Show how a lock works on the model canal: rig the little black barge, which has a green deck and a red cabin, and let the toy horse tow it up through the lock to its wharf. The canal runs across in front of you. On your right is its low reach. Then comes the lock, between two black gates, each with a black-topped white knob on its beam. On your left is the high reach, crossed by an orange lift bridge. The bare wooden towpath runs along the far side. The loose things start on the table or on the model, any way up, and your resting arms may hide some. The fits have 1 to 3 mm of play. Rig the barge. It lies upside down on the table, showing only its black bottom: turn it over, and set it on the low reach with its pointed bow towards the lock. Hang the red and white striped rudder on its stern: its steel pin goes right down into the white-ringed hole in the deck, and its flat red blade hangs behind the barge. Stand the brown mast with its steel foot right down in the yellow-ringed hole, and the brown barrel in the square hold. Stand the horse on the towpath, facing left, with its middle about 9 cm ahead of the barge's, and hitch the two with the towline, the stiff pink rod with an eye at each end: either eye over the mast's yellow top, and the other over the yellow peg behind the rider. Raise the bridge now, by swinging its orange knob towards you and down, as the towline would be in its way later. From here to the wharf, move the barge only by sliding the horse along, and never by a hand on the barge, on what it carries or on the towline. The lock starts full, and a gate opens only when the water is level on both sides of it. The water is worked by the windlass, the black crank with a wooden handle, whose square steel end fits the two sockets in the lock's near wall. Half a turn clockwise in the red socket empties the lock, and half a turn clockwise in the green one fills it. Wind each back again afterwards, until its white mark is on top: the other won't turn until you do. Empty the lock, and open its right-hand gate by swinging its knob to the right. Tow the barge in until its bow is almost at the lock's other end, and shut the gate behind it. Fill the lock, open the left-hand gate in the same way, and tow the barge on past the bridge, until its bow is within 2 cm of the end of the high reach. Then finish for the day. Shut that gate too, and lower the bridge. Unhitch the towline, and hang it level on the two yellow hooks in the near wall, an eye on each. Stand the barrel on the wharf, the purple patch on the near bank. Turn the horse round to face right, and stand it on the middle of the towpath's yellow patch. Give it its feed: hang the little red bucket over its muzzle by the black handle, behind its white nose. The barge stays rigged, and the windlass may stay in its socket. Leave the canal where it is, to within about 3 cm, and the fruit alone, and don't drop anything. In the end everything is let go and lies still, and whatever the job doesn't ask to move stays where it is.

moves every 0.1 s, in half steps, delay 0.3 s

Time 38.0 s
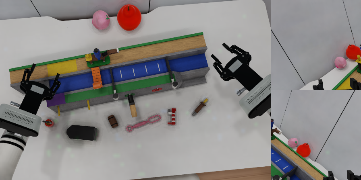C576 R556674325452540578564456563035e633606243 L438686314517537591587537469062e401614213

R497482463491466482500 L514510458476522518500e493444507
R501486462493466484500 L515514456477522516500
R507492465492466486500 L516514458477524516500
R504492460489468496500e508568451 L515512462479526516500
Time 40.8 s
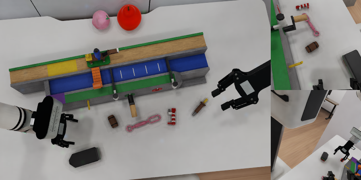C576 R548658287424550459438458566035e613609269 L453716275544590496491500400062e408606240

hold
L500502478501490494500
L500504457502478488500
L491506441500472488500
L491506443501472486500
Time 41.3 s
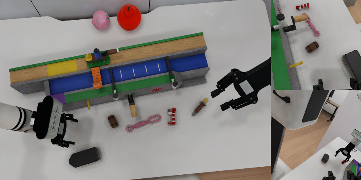C576 R548658287424550459437459566035e612609271 L455715275546589498493502400062e406607237

L492506447499474485500
L491506453498478489500
L495504462500482492500
L496502477499490496500
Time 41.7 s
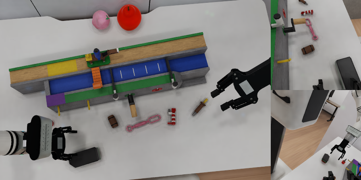C576 R548658287424550459437459566035e612609271 L454716264555583508511502401062e401608224

L496502481499492496500
L499500485499492494500
L498504479497490493500
L499502482499492496500
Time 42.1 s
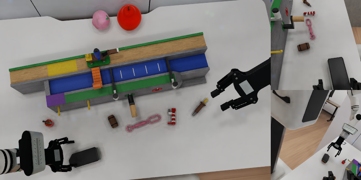C576 R548658287424550459437459566035e612609271 L454716260558581513519502402062e399609214

L499502482499492496500
L499500484499492496500
L499502485499494496500
L502502492
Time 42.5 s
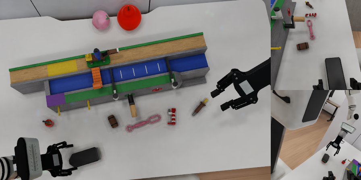C576 R548658287424550459437459566035e612609271 L454717256560578516525501403062e399610210

hold
hold
hold
hold
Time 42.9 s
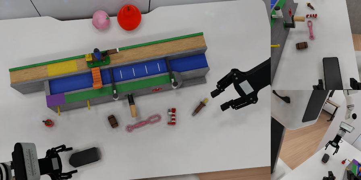C576 R548658287424550459437459566035e612609271 L454717254561577517527500404062e399612208

L512514502
L524528505
L524524505
L519520508
L515520507
L515516505
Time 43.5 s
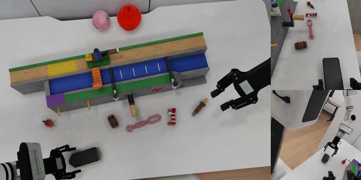C576 R548658287424550459437459566035e612609271 L456720255561577517528500404062e400614208

L511514504
L507510503
L508510502
L508510502
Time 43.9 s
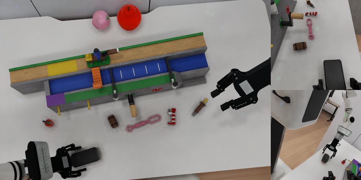C576 R548658287424550459437459566035e612609271 L459724256561577517528500404062e401617210

L509512504
L507510503
L504504503500500500460
L500502500500500500460
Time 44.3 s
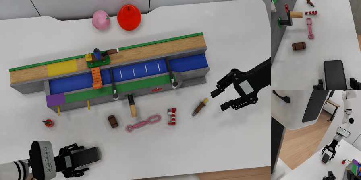C576 R548658287424550459437459566035e612609271 L461726256561577517528500404062e402619210

L500502500500500500460
L500502500500500500460
L500500500500500500460
L500500500500500502460
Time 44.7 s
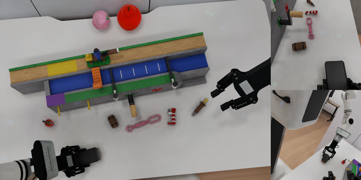C576 R548658287424550459437459566035e612609271 L461727256561577518528500404044e403620211

hold
hold
hold
hold
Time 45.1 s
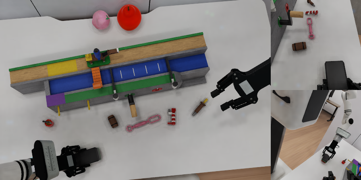C576 R548658287424550459437459566035e612610270 L462727256561577518528500404044e403620211

R493504497495514505500 L498486500
R485508493490528510500 L500472500
R486512487489532514500 L507464505497496495490
R486510487489532514500 L513462509491494492490
R486510489487532516500 L524456513486490487490
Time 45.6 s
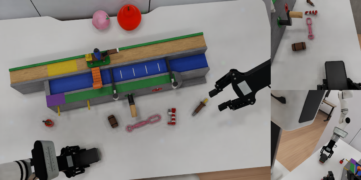C576 R546658287419546465445460574035e616612265 L462724256561578517528500404044e402618211

R484508489487532516500 L533454519482488486490
R484510489484532517500 L539454520479484484490
R484508489486532520500 L542450522477484481490
R484510489484532519500 L543452521475484481490
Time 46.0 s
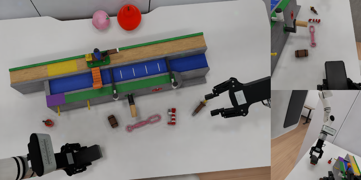C576 R542661285408535481468463587035e625620250 L465717258565575514535487407044e400614214

R484508489484530519500 L544452523473484481490
R483508491484528521500 L544452523473486483490
R483508491483528523500 L544452523473486483490
R483508491485528524500 L547452521473486483490
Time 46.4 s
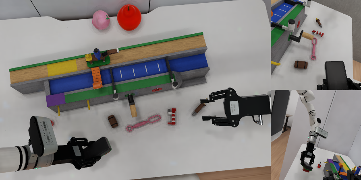C576 R539663283402521499493470595035e627628235 L474707262573568510544465417044e401611220

R484508489485528524500 L547452519473488483490
R483508491483526525500 L547450519471488482490
R483508491483524527500 L547452521470488484490
R483510493484526528500 L547452521470490484490
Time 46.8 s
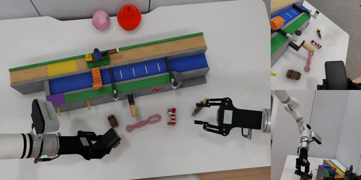C576 R536664281402506517516481597035e623636221 L482698266580560505546444431044e403610227

R485512491484526528500 L547450519470490484490
R485512491482524529500 L547450519469490484490e518512524
R485510491484522530500 L547450519469492484490e518518522
R483510491486522530500 L548454515468494486490
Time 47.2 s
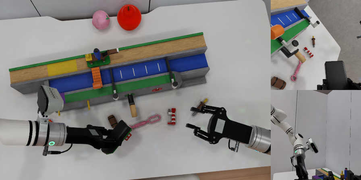C576 R532666279406491534534496594035e614643210 L490689271585552500545426451044e405610234

R485510491486520532500 L548452515468494486490
R485512491486520532500 L547448519468494486490
R485512491486520532500 L548450517466494485490
R491508494490512520500 L533468510482498490490e515522507
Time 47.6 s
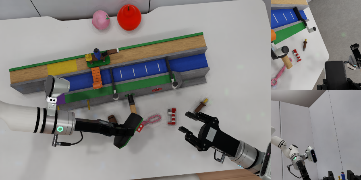C576 R529668277416476549546514587035e602649203 L498680275590543494540412474044e409612239

R496504499497504507500 L527472507485500493490e514524503
L526476503477498493490
Re515496505 L529472506479498492490
R504500503e517496505 L521478506489500494490
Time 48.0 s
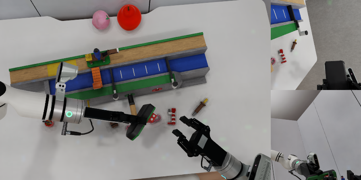C576 R527669276424468557550526582035e594652201 L505673278593536490535407491044e413614244

R500504498 L518482503491500494490
L518480503489498496490e510516502
L518480503489500496490e510518500
L513490498491500496490
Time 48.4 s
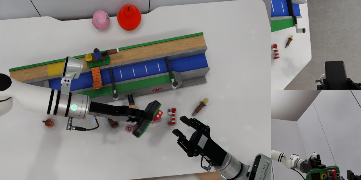C576 R527669276424468557550526582035e595652202 L508669279594531488532405502044e416616246

L513490498491500496490
L514484503491500494490
Re515496505 L515482505491500494490
Re515496507 L514486503493500497490
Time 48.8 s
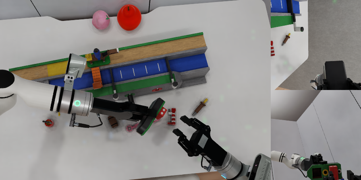C576 R527669276425468557551526582035e595652202 L511667280595529487530405509044e417618246

L508490500
L504494499
L504494499
L504494499
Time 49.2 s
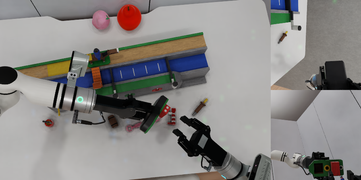C576 R527669276424468557551526582035e597652203 L512665281595527486529405513044e419618248

L502496498
L502496498
hold
hold
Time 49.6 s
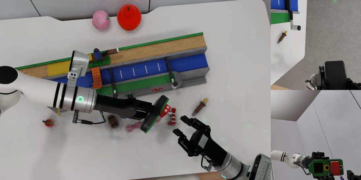C576 R527669276425468557551526582035e597652203 L512664281595526486528405513044e419618248

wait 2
R485494513498502500500
R473488523
R474486517
R479490514
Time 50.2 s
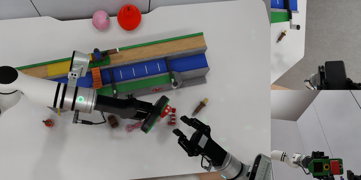C576 R527669277425468558551526582035e597652203 L513664281595526486528405514044e419618248

R479492514
R481492513498500502500
R484492509
R489494504e511498508
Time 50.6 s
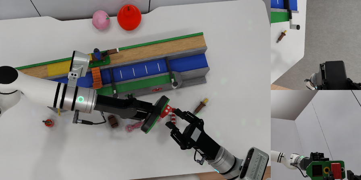C576 R522667281425469558552527581035e596652203 L513664281595526486528405514044e419618248

R491496504e512500511
R489496506
R488494508
R491494506
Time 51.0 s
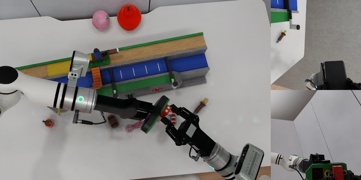C576 R519666283425469559552528581035e596652204 L513664281595526486528405514044e419618248

R493496503500500500466
R498498502500500500466
R500500500500500502479
R500500500500500502480
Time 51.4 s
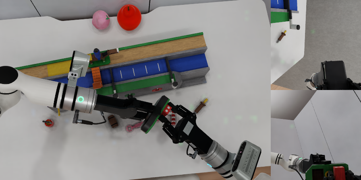C576 R518665284425469559552528581022e596652204 L513664281595526486528405514044e419618248

R500500502500500500480
R500498502500500500480
hold
hold
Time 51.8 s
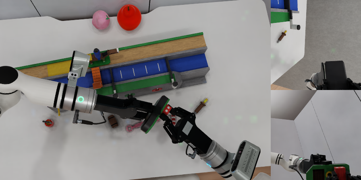C576 R517665284425469559552528581021e596652205 L513664281595526486528405514044e419618248

hold
hold
L500500498502500500514
L500500498500500500508
L500502498500500500506
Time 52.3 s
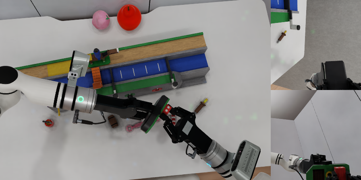C576 R517665284425469559552528581021e596652205 L513664281595526486528405514044e419618248

L497504504
hold
hold
R510504492 L483496503
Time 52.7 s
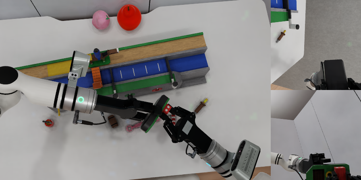C576 R517665284425469559552528581021e596652205 L513664281595526485528405513052e419618248

R519508485 L466492506
R523516488496502497490 L452492507502498502500
R523516494493502495490 L450496507503498505500
R523518507488502489490 L440504505510498512500
R524520515485502485490 L433510501515496517500
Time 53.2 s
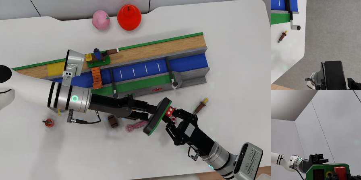C576 R520666282425469559552528581021e598651203 L507663281595527486528405513052e417616247

R522518523481502480490 L427518500516494523500e455468459
R519518528478502479490 L423526499517494526500e456466455
R514512521483502484490 L442522497514496521500
R512512521483502482490 L442520497514496521500
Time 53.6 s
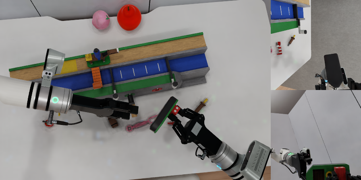C576 R524669285424480562555531577021e602648200 L497664282593535490536407506052e412611243

R515516527479502480490 L434522495518498524500
R514510523485502483490 L439522498512496521500
R514510523483502482490 L441520499512496523500
R515512529477502481490 L433522497517498526500
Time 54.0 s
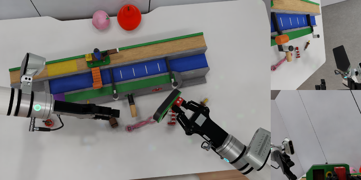C576 R527672291424499565561535571021e611643199 L485668281586550497550414497052e405605236

R513506525485502483490 L441518499514498521500
R514506523485502483490 L440520496512498523500
R517512528479502482490 L434522495515500527500
R513508525485500483490 L442518497514498523500
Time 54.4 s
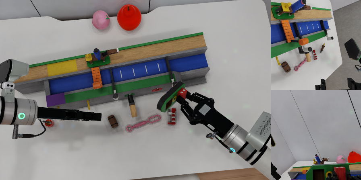C576 R530675297427519566567536564021e620636205 L472673280576564505564424489052e400597228

R512508525485502481490 L440518496512498523500
R517512530479504480490 L432522495513500527500
R513506525485502483490 L442518497512500523500
R515508525485502481490 L442518495512500523500
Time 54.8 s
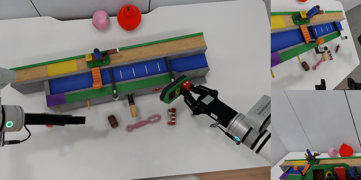C576 R533677302432536564573537557021e628629216 L461677279565575512576437482052e398590223

R517512528480504478490 L432522495513502527500
R515506527485502481490 L440518494510502524500
R515508529487502481490 L442516495510500524500
R520516532482504478490 L434520495511502529500
